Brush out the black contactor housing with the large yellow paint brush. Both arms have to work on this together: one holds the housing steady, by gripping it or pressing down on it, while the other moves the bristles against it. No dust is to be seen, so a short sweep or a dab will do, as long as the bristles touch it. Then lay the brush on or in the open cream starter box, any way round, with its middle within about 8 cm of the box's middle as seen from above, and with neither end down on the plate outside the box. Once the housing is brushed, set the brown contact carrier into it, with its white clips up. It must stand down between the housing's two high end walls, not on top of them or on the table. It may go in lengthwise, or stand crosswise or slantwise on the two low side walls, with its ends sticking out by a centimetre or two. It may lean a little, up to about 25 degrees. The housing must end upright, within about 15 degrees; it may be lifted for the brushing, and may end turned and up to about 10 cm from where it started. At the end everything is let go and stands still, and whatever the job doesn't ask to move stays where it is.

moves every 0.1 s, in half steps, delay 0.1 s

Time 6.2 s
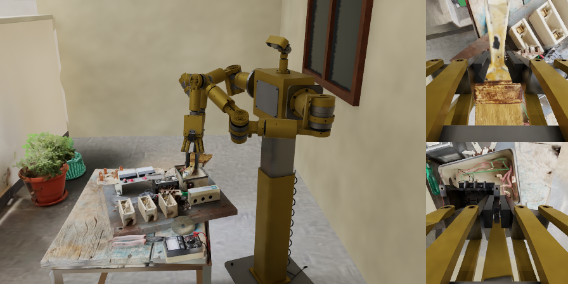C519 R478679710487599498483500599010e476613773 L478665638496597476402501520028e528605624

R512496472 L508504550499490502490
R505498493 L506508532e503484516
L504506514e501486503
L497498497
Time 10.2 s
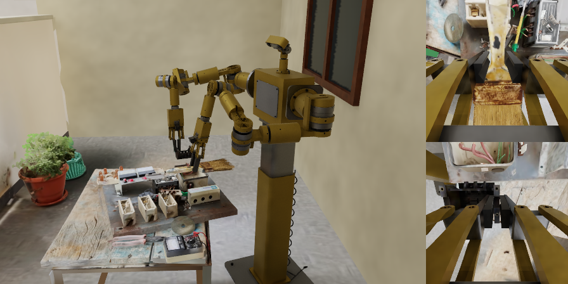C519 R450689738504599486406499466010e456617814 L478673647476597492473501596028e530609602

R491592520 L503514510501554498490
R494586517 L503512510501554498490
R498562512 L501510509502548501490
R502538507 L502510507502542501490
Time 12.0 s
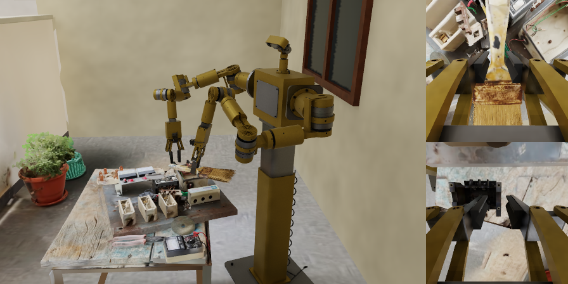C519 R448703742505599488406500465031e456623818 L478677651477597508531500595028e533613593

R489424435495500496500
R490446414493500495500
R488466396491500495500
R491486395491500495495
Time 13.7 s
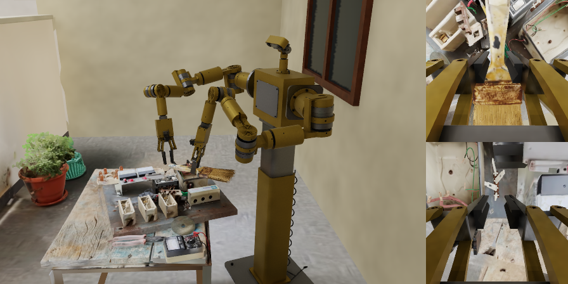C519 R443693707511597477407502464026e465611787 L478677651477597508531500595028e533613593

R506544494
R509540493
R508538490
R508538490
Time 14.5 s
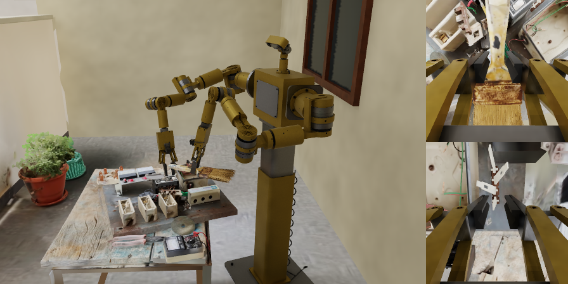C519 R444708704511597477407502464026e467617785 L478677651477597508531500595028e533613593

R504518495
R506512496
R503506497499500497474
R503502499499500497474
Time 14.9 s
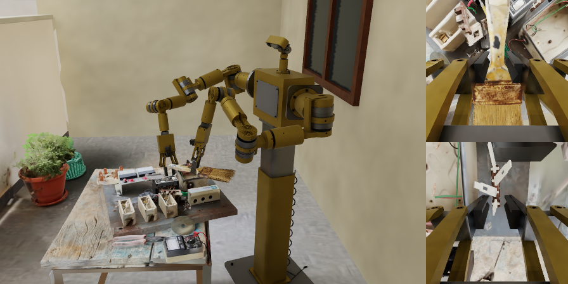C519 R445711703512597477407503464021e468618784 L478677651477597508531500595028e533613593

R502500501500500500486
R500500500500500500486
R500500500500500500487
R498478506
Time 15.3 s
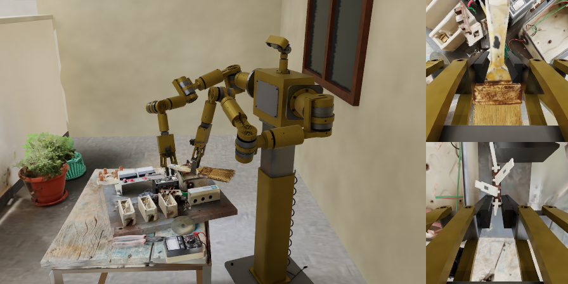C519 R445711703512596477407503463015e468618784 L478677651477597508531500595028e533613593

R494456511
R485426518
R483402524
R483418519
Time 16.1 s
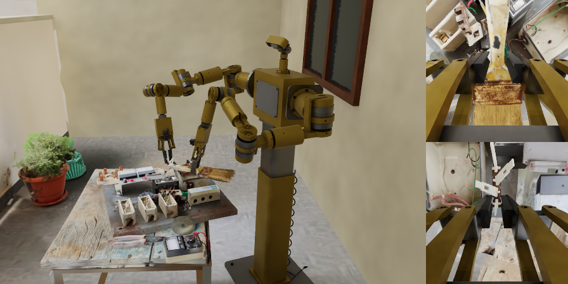C519 R442690708512597477407503464015e463610789 L478677651477597508531500595028e533613593

hold
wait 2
R504500514
R508500531
R515504565499502502490
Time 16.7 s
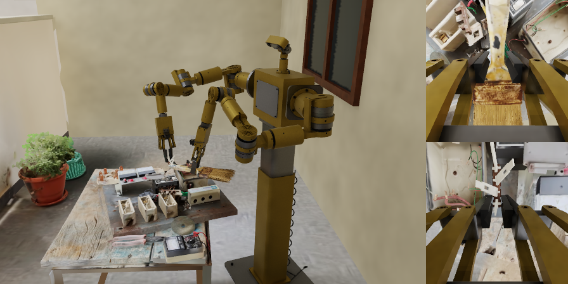C519 R443688709512596476407503464015e462611792 L478677651477597508531500595028e533613594

R523504591
R524510612501500504490 L497504516
R524508617 L490508533
R523514614501502504490 L484514569
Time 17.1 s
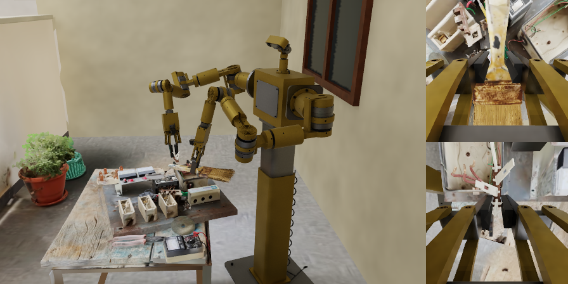C519 R450688727511596475407501464015e456619813 L478677653477597508531499595028e532612596

R520520605 L478520596
R515534582 L476522615
R511542559 L474522620
R508536537 L476524615
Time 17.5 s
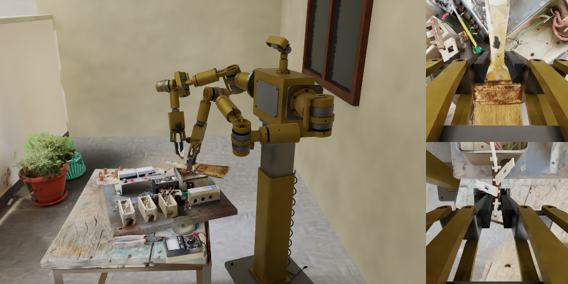C519 R455694747509596475406499465015e456623833 L471682676477597508530499595028e529611616

R505526523 L477526606
R503512510 L482526585
R501504503e503512499 L487526566
Re503510497 L492522542
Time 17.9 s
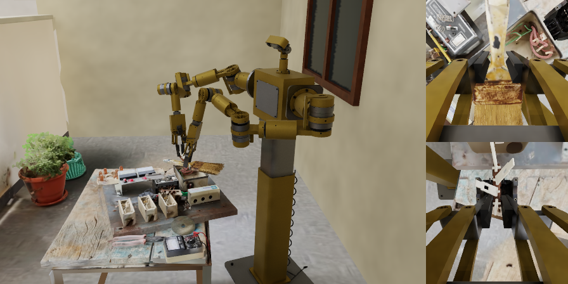C519 R455697750509596475406500466015e456625838 L467687692477597508530499595028e529609633

L497516527
L500506513
L501502503e500488500
L500500500e498488495
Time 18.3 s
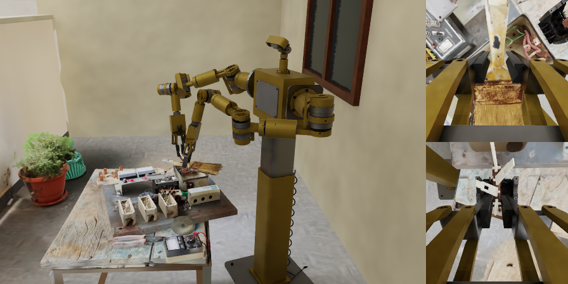C519 R455698750509596475406500466015e457626838 L467690698478597508531499595028e531609640

L496498494
hold
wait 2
R501510498 L500508500
R501518496 L500514500
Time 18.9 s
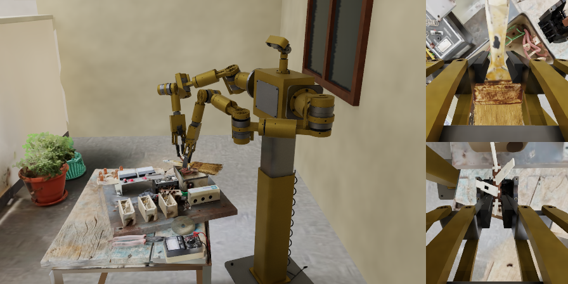C519 R455698750509596475406500466015e457626838 L466690697477597508531499595028e531608640

R503532497 L502522501
R501542496 L502528501
R503538499 L501526498
R504530501 L501520498e499496496
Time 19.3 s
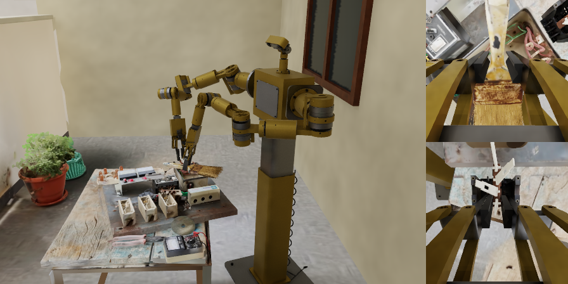C519 R455705749509596475406500466015e458629838 L466695697477597508531499595028e531610640

R502520501 L500514500e498490495
R502510501 L498508495
R502504501500500500514 L499504497500500500518
R502502501500500500512 L499502497500500500518
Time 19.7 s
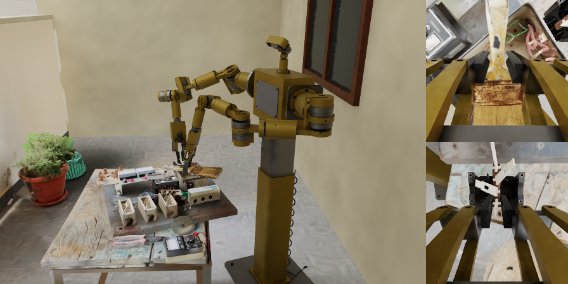C519 R455708749509596475406500466015e458631838 L466697697477597508531499595028e531610639

R499502502500500500510 L501502498500500500517
hold
hold
hold
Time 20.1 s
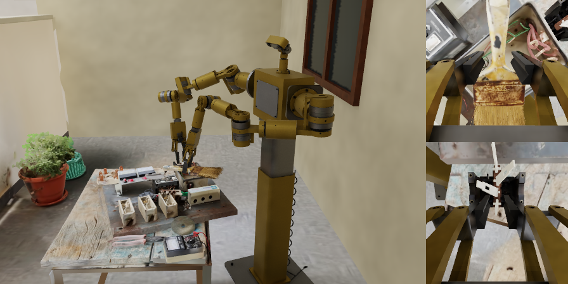C519 R456708749509596475406500465024e458631838 L466697697477597508531499595045e531610639

R499494502 L500492500
R499488504 L500484500
R497476508 L504466495
R495462509 L508452490
R492444516499500502515 L516438472499500502507
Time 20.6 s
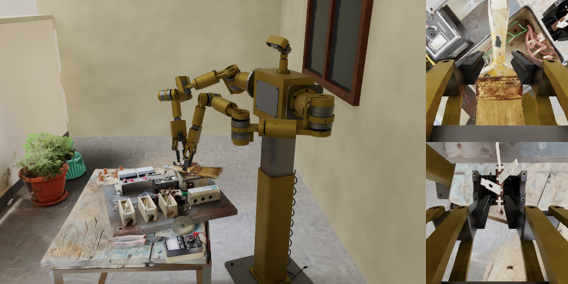C519 R456704751510597476406501465024e458628839 L467691696477597508531499595045e530606635

R494432523499502502515 L526428456499500502507
R495428537499502502525 L530426445500500500511e491454425
R500426547500500500518 L533430444500500500507e495454424
R500446540500500500517 L519446454499500502507
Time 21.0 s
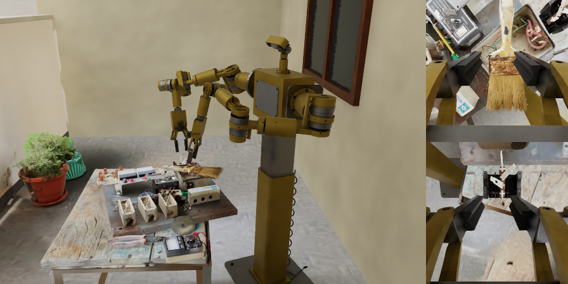C519 R457691757510596476406501465047e456623843 L474678687478597507531500595054e528600625

R499464527499502502509 L510466472
R498484516499502502505 L507484487
R498496506 L501496496
hold
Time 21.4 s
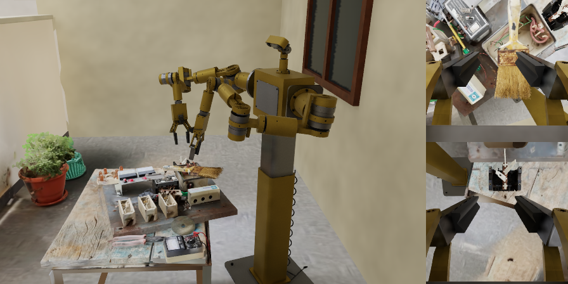C519 R457685762509596475406500465059e456619847 L476672682477597507531500595059e528596619

hold
hold
hold
hold
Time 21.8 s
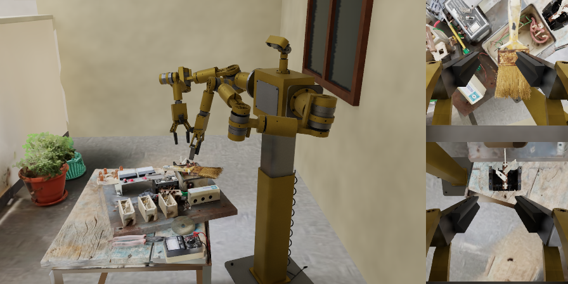C519 R457685762509596475406500465059e456619847 L476672682477597507531500595059e528596618

hold
hold
hold
hold
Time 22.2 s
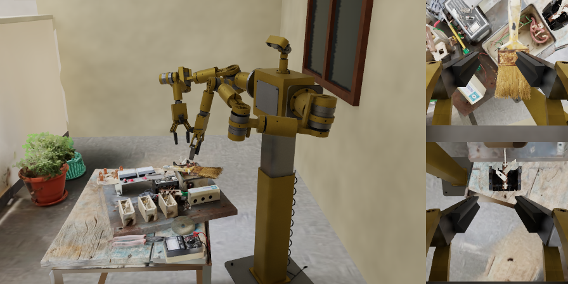C519 R457685762509596475406500465059e456619847 L476672682477597507531500595059e528596618

hold
hold
hold
hold
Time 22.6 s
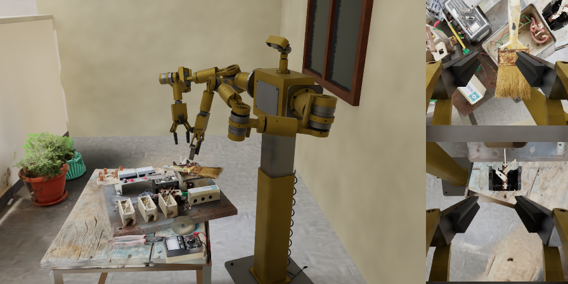C519 R457685762509596475406500465059e456619847 L476672682477597507531500595059e528596618

done
